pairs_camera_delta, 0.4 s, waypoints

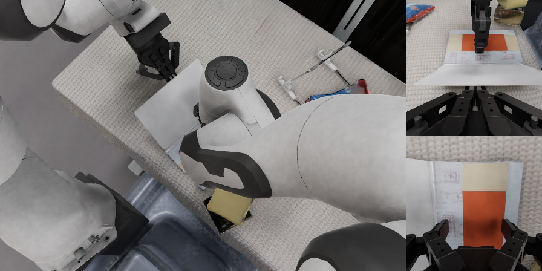R 34 0 840, -1 30 95, 71 67 -21, 78. L -74 -136 829, 49 71 50, -71 66 -23, 1. Camera 828, 0 -33 -94

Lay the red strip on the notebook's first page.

R: position x=+3 y=+8 z=-11 rotation rx=-1.7 ry=+0.0 rz=+0.0 grip=-1 | L: position x=+0 y=+0 z=+0 rotation rx=-0.1 ry=-0.1 rz=+0.0 grip=-1
